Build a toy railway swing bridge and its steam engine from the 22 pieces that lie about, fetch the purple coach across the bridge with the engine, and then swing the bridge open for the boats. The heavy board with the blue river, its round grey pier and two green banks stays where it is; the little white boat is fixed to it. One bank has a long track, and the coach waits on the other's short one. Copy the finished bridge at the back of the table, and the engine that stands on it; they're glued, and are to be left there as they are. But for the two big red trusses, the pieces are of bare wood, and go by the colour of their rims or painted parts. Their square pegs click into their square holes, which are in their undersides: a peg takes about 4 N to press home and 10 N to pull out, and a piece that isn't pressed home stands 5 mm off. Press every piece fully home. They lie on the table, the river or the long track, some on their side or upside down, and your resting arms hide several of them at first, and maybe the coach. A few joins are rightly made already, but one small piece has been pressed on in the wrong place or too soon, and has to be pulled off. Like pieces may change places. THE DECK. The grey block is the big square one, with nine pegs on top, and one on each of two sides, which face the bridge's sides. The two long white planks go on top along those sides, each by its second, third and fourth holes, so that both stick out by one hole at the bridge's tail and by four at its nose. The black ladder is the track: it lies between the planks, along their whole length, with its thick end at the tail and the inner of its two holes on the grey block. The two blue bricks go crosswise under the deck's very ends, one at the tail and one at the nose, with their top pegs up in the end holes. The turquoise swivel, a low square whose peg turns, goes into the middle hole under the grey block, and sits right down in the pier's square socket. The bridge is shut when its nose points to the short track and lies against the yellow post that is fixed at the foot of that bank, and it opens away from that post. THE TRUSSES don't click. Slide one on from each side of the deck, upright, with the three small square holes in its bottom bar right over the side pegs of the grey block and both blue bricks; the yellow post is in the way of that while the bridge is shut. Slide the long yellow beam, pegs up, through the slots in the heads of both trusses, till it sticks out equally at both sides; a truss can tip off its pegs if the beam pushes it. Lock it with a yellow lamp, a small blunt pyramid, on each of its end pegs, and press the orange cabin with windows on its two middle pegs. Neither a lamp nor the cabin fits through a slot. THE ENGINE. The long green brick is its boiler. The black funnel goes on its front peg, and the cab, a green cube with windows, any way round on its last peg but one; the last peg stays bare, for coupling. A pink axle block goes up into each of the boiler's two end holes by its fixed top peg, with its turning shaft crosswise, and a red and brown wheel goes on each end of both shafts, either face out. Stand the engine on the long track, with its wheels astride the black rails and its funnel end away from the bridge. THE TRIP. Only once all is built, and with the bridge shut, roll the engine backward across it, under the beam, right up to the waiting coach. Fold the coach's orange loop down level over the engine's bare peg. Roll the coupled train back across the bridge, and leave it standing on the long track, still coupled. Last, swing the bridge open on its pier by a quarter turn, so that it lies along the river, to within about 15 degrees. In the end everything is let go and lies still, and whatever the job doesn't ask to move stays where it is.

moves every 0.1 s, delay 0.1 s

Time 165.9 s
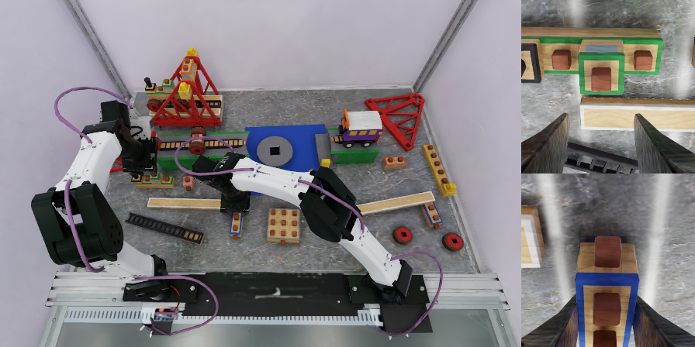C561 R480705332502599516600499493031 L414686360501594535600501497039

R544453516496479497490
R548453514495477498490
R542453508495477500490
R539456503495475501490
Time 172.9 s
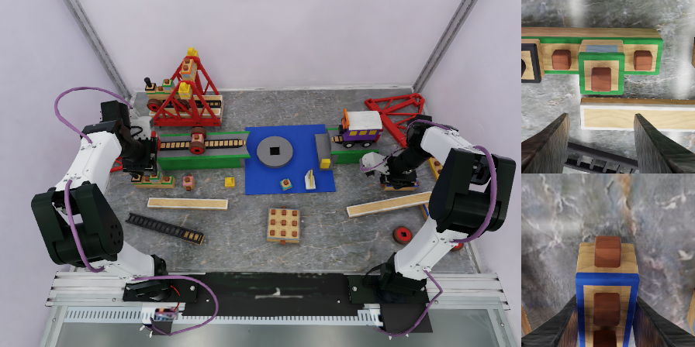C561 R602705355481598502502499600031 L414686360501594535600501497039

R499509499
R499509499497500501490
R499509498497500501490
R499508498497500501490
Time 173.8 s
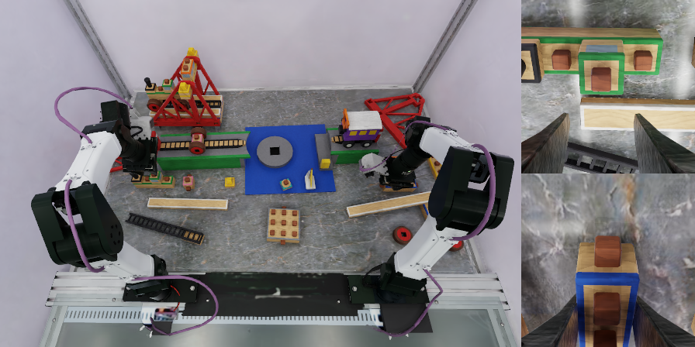C561 R602707354481598500502500600031 L414686360501594535600501497039

R500499501
R500499501500500500525
R501498501501500500525
R501498502501500500519
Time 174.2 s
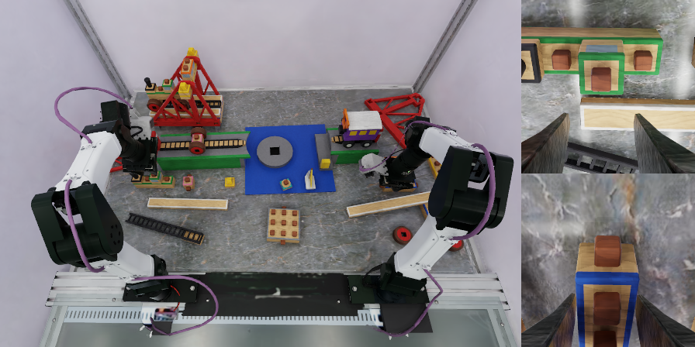C561 R602707354481598500502500600046 L414686360501594535600501497039

R501497502
R501496502
R500496502
R500497502
R500497502
R500497502
R502482502
R503467502
R493453492500498497500
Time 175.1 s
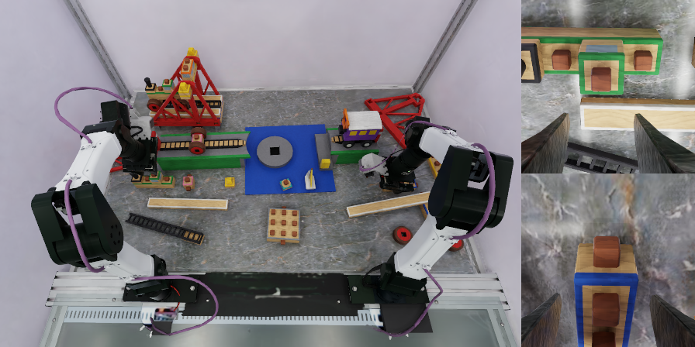C561 R602707355480598500502500600056 L414686360501594535600501497039

R481444480500495495500
R470455465498494493500
R465469459497493491500
R468488456495495491500
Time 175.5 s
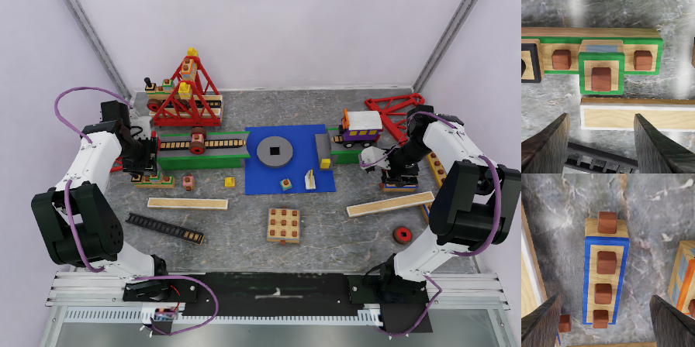C561 R597692353483598504495495600056 L414686360501594535600501497039

R481499463493499492500
R488505471495501492500
R492507478497502493500
R492509479498501493500
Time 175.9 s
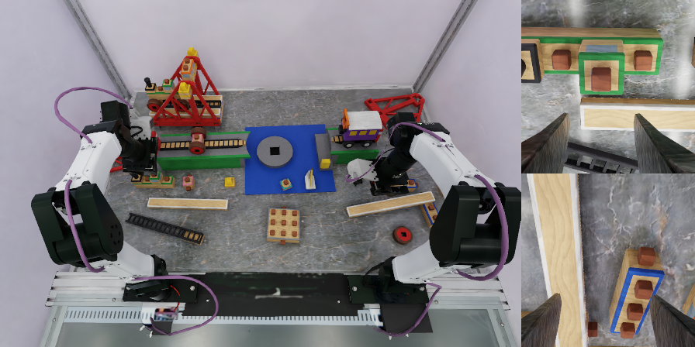C561 R588691343487599498489500599056 L414686360501594535600501497039

R493507485501501493500
R495505489502501494500
R496504492502501494500
R497503494502501495500
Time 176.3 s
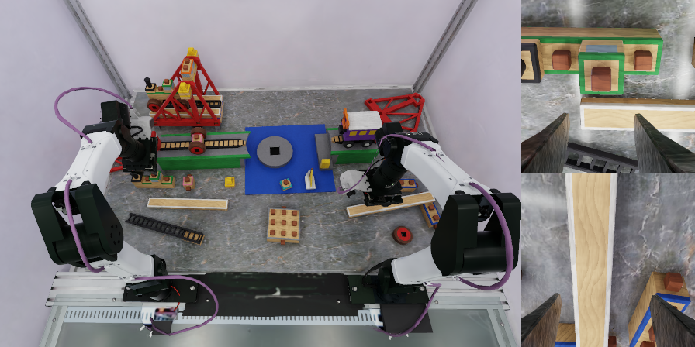C561 R585694338491599496487503599056 L414686360501594535600501497039

R498503494502501495500
R498503493502501495500
R498503492502501495500
R499502495502502495500
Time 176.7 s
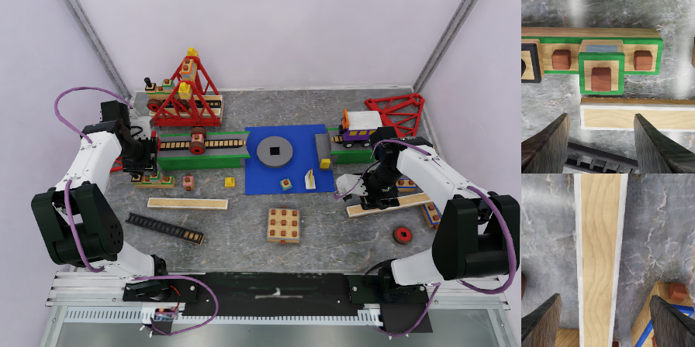C561 R583695336492600496486503599056 L414686360501594535600501497039

R501501496501502496500
R503500498501502496500
R504499498501502496500
R504499498501502496500
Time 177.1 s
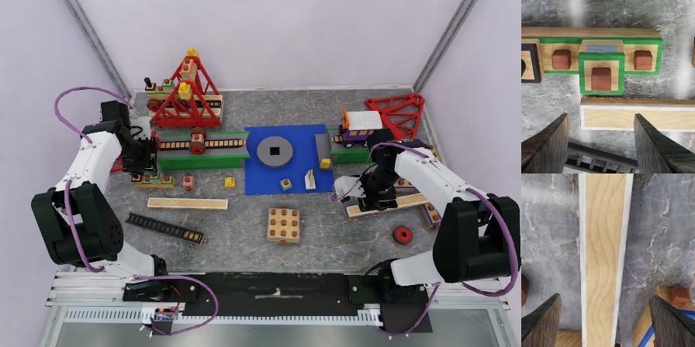C561 R582696335493600496486503599056 L414686360501594535600501497039

R504500498501502497500
R503500498501501497500
R502499499
hold
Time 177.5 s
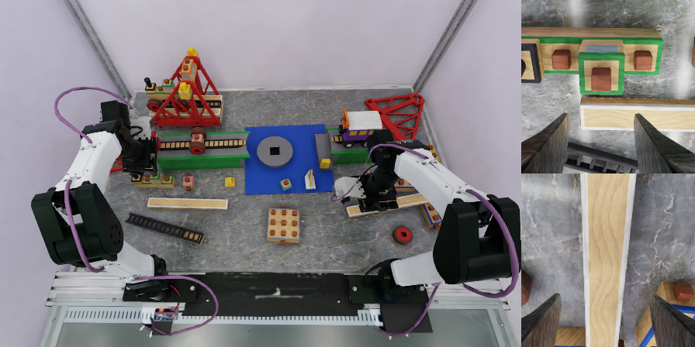C561 R583696335495600497487503599056 L414686360501594535600501497039

hold
hold
hold
hold
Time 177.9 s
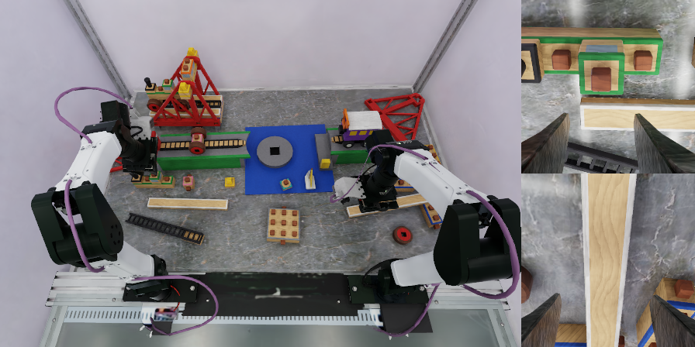C561 R583696335497600497488502599056 L414686360501594535600501497039

R499509500
R499516500
R499520500
R499517501
R499515503
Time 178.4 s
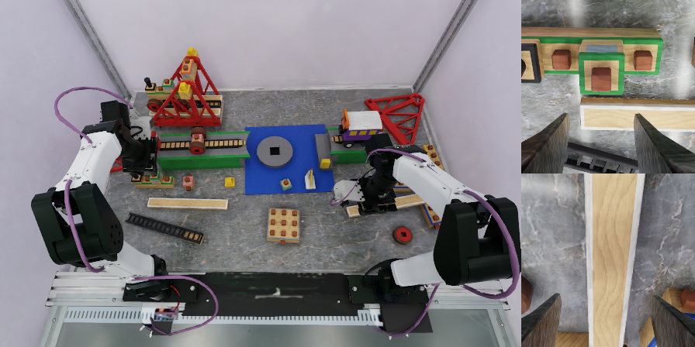C561 R583699334497600498488502599056 L414686360501594535600501497039

R499515502
R499516501
R499515500
R499515500
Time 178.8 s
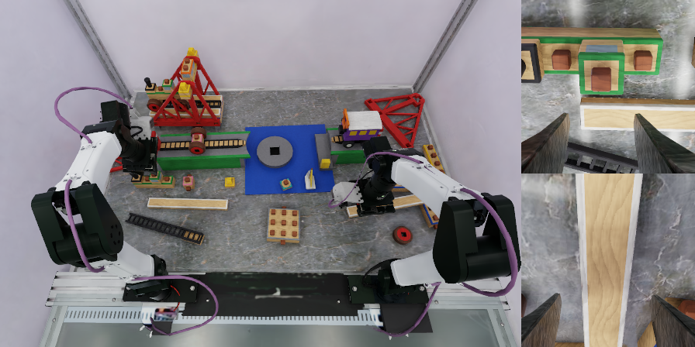C561 R583702335496600499488500599056 L414686360501594535600501497039

R499515500
R499514499
R499511499
R499508499
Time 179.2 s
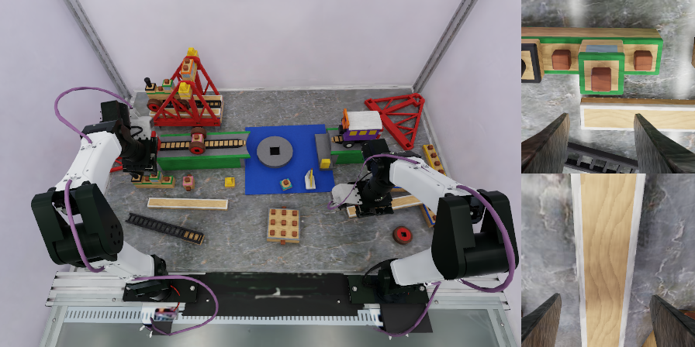C561 R583705335496600499488500599056 L414686360501594535600501497039

R499506499
R500506498
R500505498
R500503498
